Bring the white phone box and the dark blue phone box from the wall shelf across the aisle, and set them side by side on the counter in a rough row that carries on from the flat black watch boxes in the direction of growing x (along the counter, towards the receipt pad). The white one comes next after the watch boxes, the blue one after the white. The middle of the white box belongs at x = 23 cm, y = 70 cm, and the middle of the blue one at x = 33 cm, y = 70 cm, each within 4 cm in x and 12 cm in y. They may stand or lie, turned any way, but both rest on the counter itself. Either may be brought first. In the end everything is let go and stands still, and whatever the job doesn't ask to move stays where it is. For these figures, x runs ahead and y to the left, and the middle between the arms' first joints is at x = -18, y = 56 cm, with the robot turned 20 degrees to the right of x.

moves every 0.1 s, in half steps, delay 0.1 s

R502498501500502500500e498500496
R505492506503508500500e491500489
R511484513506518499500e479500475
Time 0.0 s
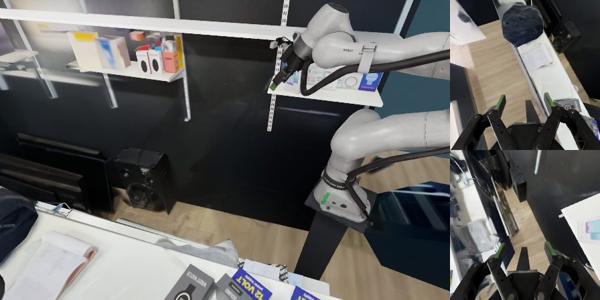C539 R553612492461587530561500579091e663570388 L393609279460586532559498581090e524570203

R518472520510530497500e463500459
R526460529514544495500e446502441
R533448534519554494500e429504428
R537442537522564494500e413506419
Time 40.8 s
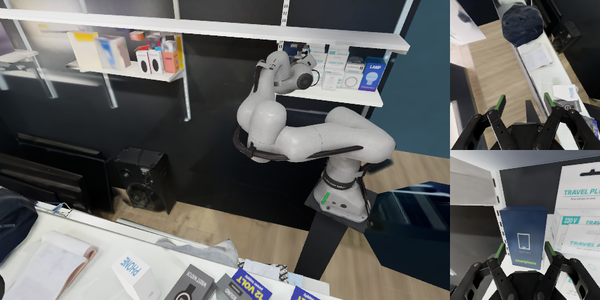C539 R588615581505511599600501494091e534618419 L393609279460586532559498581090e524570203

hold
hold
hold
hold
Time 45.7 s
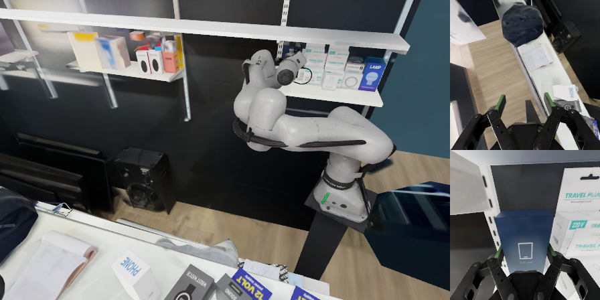C539 R589615587527510596596499473091e534613428 L393609279460586532559498581090e524570203

R500504500
R500504500
R500504500
R500504500
R500504500
R500504500500500500460
R500502500500500500460
R497502500500500500460
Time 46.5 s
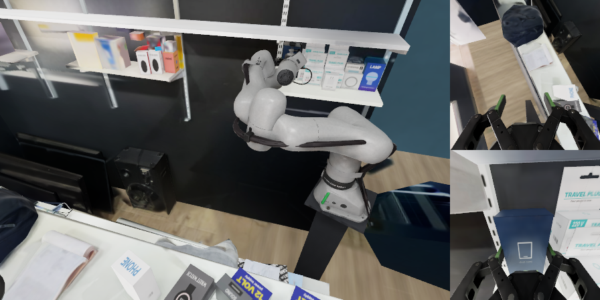C539 R589615587528511596596500472089e534613428 L393609279460586532559498581090e524570203

R497502500500500500460
R497502500500500500460
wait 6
R493490483500496500490
R487480466500492500490
R479478438500488500490
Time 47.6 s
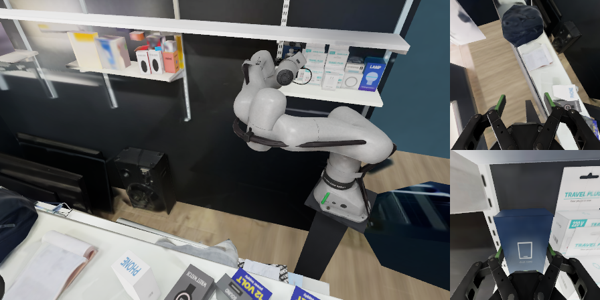C539 R589615587528511596596500472089e535613426 L393609279460586532559498581090e524570203

R471476410500484500490
R473476404500484500490
R469476396500482500490
R469474396498480499490
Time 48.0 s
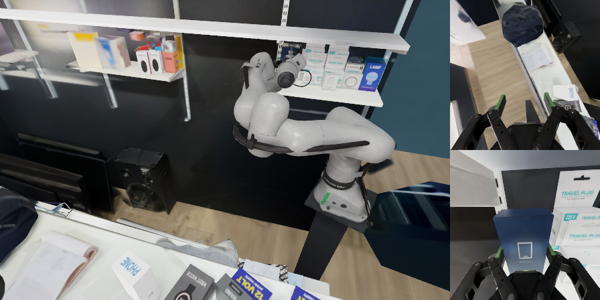C539 R584615579523511597597500476089e535612418 L393609279460586532559498581090e524570203

R469474396498480499490
R482474420498484499490
R474474424494484498490
R465472430491482499490
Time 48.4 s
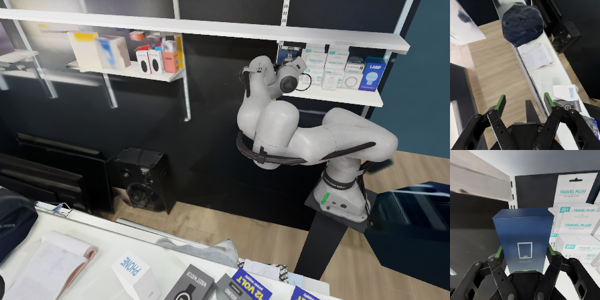C539 R578615566516513598599500484089e539610402 L393609279460586532559498581090e524570203

R454472424488482499490
R467472439492486501490
R465474435490486503490
R465476433489486502490
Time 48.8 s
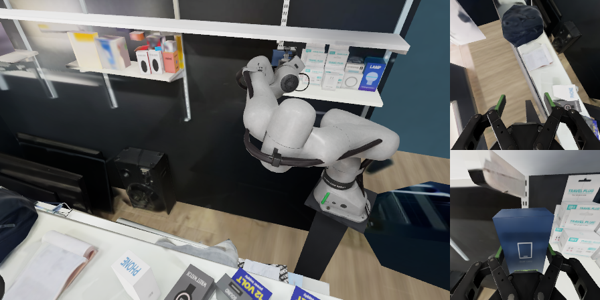C539 R569614558508518598600499492089e545603392 L393609279460586532559498581090e524570203

R457474427487486501490
R470476439489490502490
R467478436488488503490
R466482438488488503490e600394464
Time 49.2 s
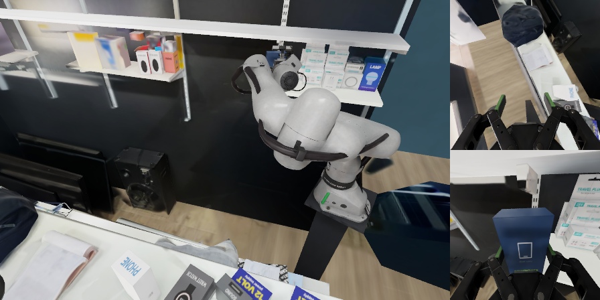C539 R560613549501525597600498499089e556589384 L393609279460586532559498581090e524570203

R466482438486488502490e605394475
R473482446489490502490
R476484451490492503490
R485488459492494504490
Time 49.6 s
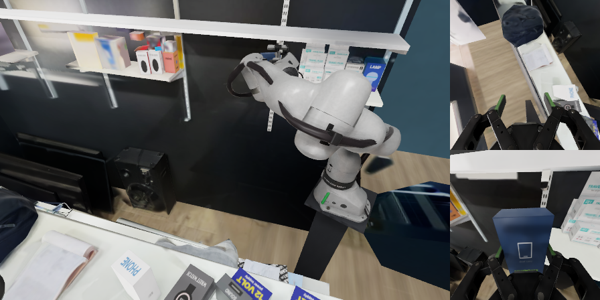C539 R553613542495530595600498506089e566578381 L393609279460586532559498581090e524570203

R490486466493496503490
R496484472495496504490
R499480474
R501478478499498502490
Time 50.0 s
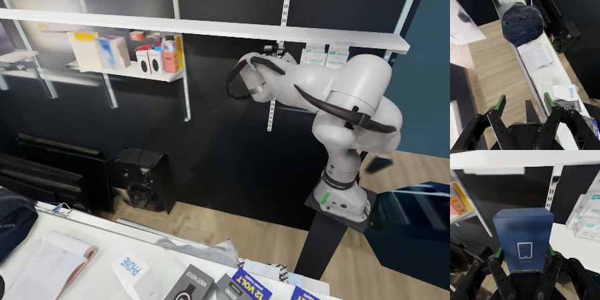C539 R548614537492535593600499509089e575570381 L393609279460586532559498581090e524570203

R501476481
R500476483500498500490
R500474483
R502470487
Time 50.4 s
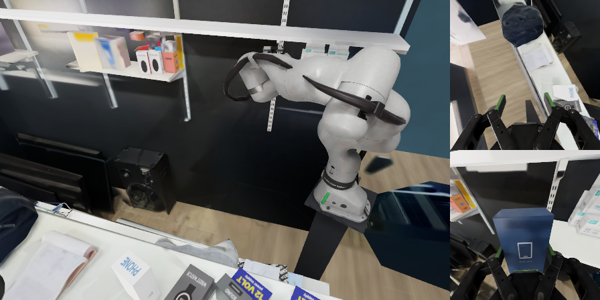C539 R546615534490537592599500511089e579566383 L393609279460586532559498581090e524570203

R506470492
R508468496
R510468500
R512466501
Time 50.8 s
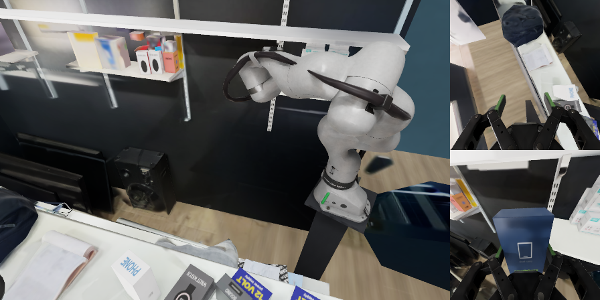C539 R546615533489538592599501511089e581564384 L393609279460586532559498581090e524570203

R510464500506500499490
R510464500507500497490
R510464500507500497490e509502491
R510464500507500497490
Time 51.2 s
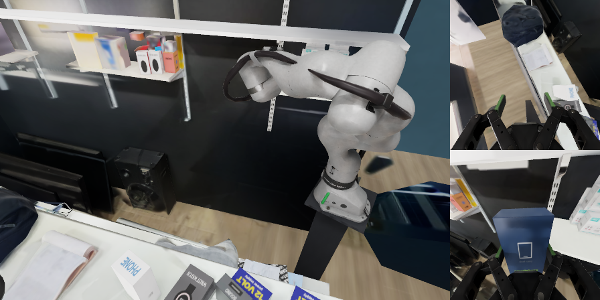C539 R546615533489539592599501511089e582563384 L393609279460586532559498581090e524570203

R498468499506496499490e507502490
R465476494504488498490e503506490
R409488486502472494490e497510488
R344506470500454490490e488518486
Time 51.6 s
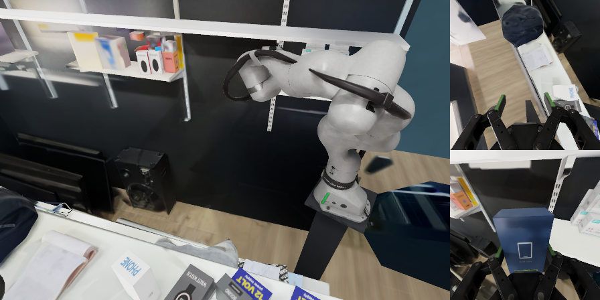C539 R543616533487539591599499514089e582563384 L393609279460586532559498581090e524570203

R281524447499436487490e476526485
R232544419499420484490e465534484
R301524440504440488490e469530485
R282534418504432488490e463536486
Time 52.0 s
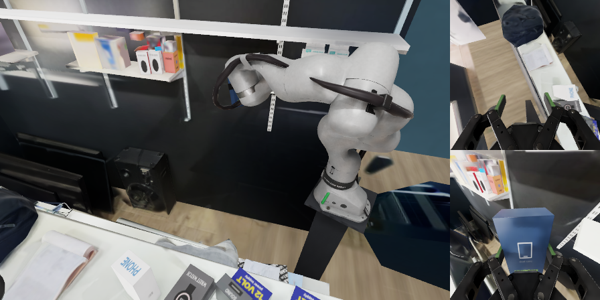C539 R511624523461546580589496546089e580565384 L393609279460586532559498581090e524570203

R253552380505418486490e456540485
R305540405505434489490e462536487
R278558356506422492490e458542487
R258576302506408495490e455548484
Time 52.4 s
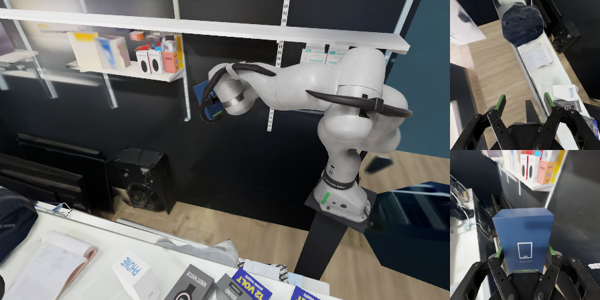C539 R478635504437552558565494576089e576568383 L393609279460586532559498581090e524570203

R312556344507428497490e462540487
R303570295506418502490e457546488
R304578246503406507490e455548490
R351558303504424508490e463540493
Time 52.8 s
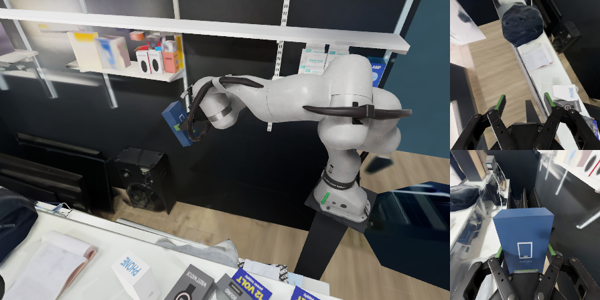C539 R447648471420555525527495596089e571572382 L393609279460586532559498581090e524570203

R358562260501418513490e460544493
R375558226498412520490e459546495
R407542291496432519490e467536498
R421538265494430525490e465540497
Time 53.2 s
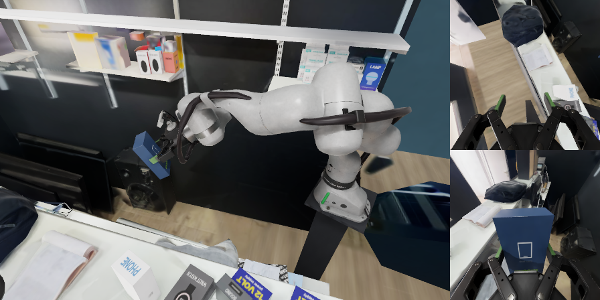C539 R424658423416550479477501597089e567576382 L393609279460586532559498581090e524570203

R439528250490428530490e464540499
R454518224484424535490e463542500
R471508234482430539490e464542501
R488500279481442536490e468542499
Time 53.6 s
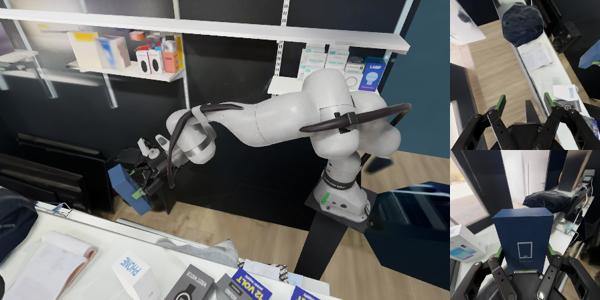C539 R417659386423538448446504584089e564579382 L393609279460586532559498581090e524570203

R496500339485456531490e471538499
R497506409490472525490e476532500
R495516466494486515490e478528499
R495524504497496510490
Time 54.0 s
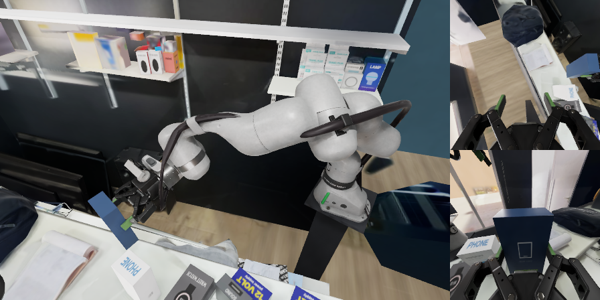C539 R417655357434523429427502568089e562581382 L393609279460586532559498581090e524570203

R496530519500500507490
R498534520
R500534517
R501534516
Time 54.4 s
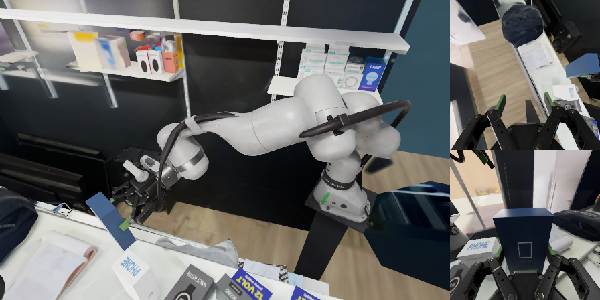C539 R417654356434522428426501567089e561582383 L393609279460586532559498581090e524570203

R501534516
R501536516
R501536516
R501534516
R502528514
R502522511
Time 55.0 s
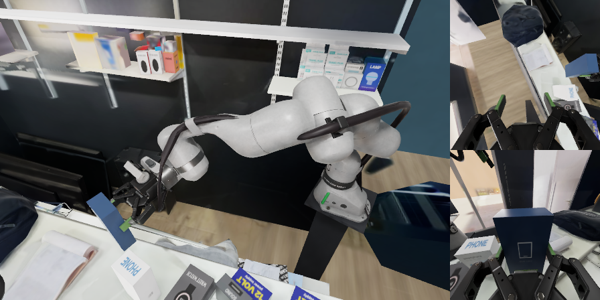C539 R417656357434521428426501568089e561583382 L393609279460586532559498581090e524570203

R502520511
R502520511
R502520511
R502520511
R503520510
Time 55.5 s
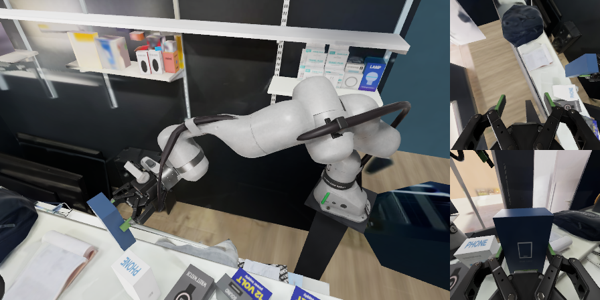C539 R416656357434521428426500568089e560584382 L393609279460586532559498581090e524570203

R504518508
R504510505
R504502501
R503496500
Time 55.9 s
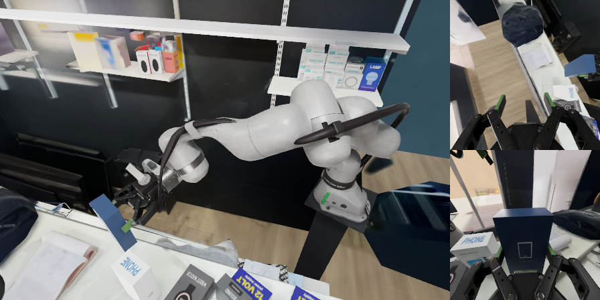C539 R416659358434521428426500568089e560585382 L393609279460586532559498581090e524570203

R503494500
R503494500
R503494500
R503494500
R503494500
R497514480496496502490
R489536460492492504490
R488540462495492504490
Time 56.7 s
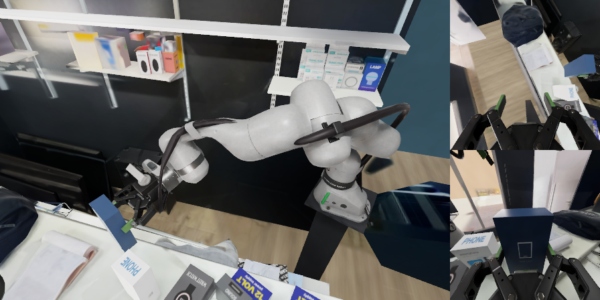C539 R417659357434519427426500567089e559586382 L393609279460586532559498581090e524570203

R480558453494490505490
R472566447494490505490
R465566443493488507490
R469556455496490505490e457562515
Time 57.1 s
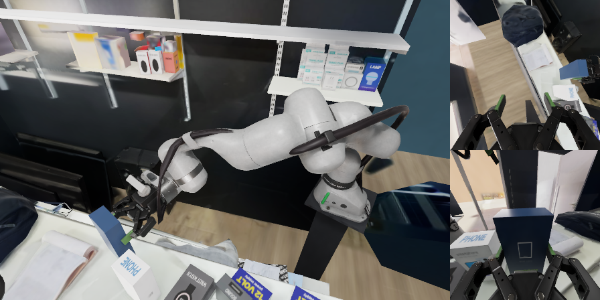C539 R416666350437514424423501564089e556591381 L393609279460586532559498581090e524570203

R473556466498492503490e460556521
R476550475498494503490
R479546482
R480544483
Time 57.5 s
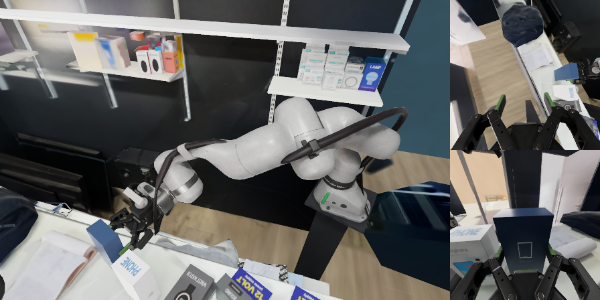C539 R414673345439511421421500561089e552598383 L393609279460586532559498581090e524570203

R485540484499496502490
R488538486e476530520
R490536490e478524524
R489534495
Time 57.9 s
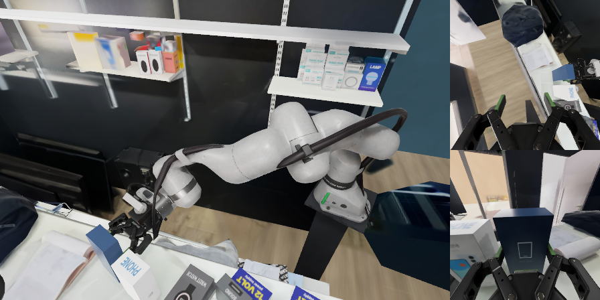C539 R413677343440510421420500560089e550602384 L393609279460586532559498581090e524570203

R491532499
R492534497
R495530494
R496528492e488516513
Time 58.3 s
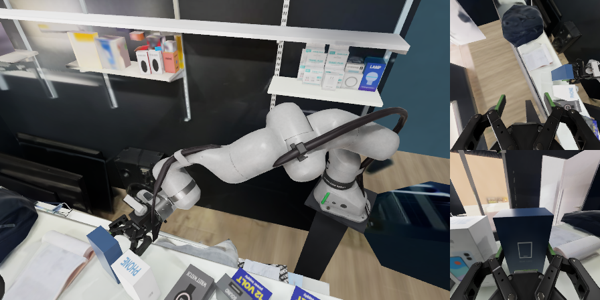C539 R412679344439508421421500561089e548603386 L393609279460586532559498581090e524570203

R495524494
R495522496
R494520498504498495490
R497518498504498495490
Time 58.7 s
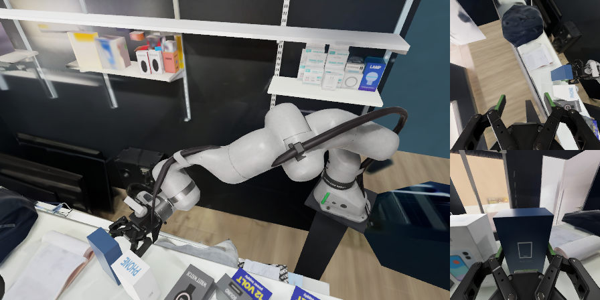C539 R412680344440508421420500560089e547603387 L393609279460586532559498581090e524570203

R498520496505498496490
R498520496505498496490
R498520496505498496490
R498520496504498495490
R498520496504498495490
R497518498504498495490
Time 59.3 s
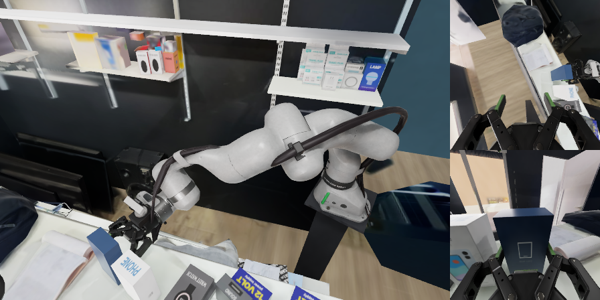C539 R412680343440508420420500560089e547603387 L393609279460586532559498581090e524570203

R497516498504498495490
R497516498504500495490
R497516498
R497516498
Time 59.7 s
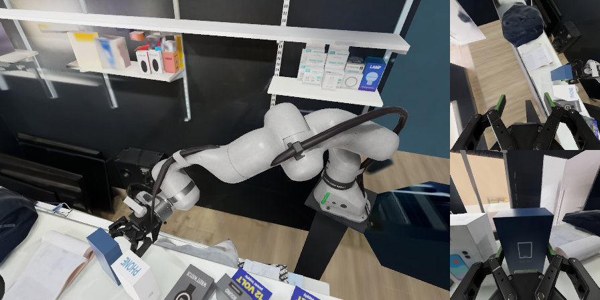C539 R412680343440508420420500560089e547603387 L393609279460586532559498581090e524570203

R497516498
R497514498
R497514498
R498510499
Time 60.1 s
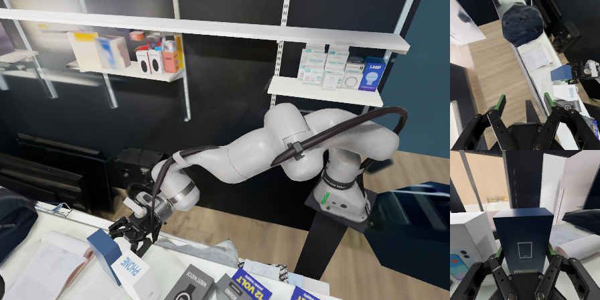C539 R412681343440509421420499560089e547603387 L393609279460586532559498581090e524570203

R497510500
R499510502
R499510502
R499510502
R500510500
R500510500500498497514
R500510500
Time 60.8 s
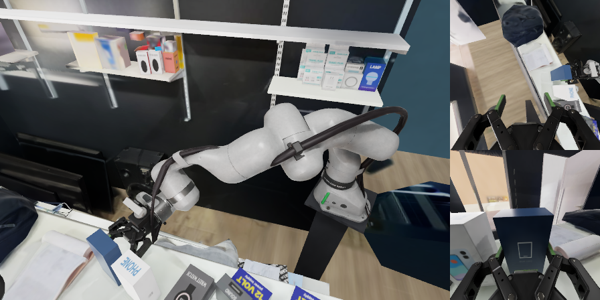C539 R412681343440510421420499560089e547604387 L393609279460586532559498581090e524570203

R500510500
R500512500
R504518501
R504520501
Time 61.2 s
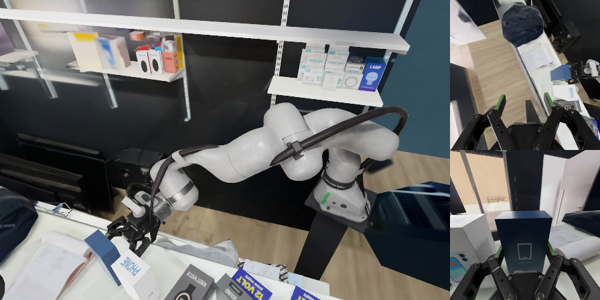C539 R411680343440509420420499560091e547604388 L393609279460586532559498581090e524570203

R504518501
R504518501
R504518501
R504518501
R512518504
R518518506
R528512516
R537508524
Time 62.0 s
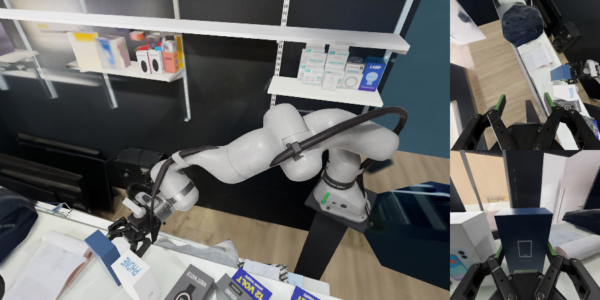C539 R412681343440510420420500560091e547604388 L393609279460586532559498581090e524570203

R548504540
R556496553
R550490546e512442514
R549478545e515436516
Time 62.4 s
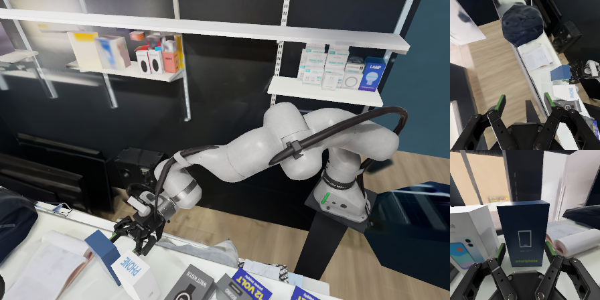C539 R415684347441510420419502559091e547603388 L393609279460586532559498581090e524570203

R547472541
R546468536
R543474526
R541478522
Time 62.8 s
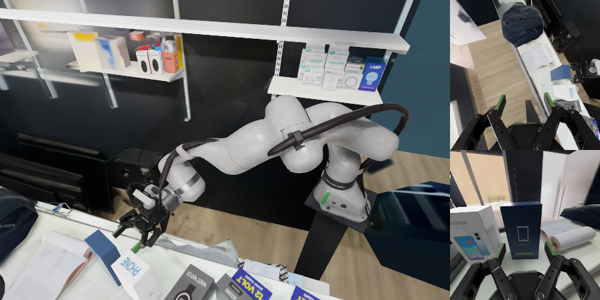C539 R418682353441511420420502559091e547598390 L393609279460586532559498581090e524570203

R539480521
R537482520
R536482521
R535480523
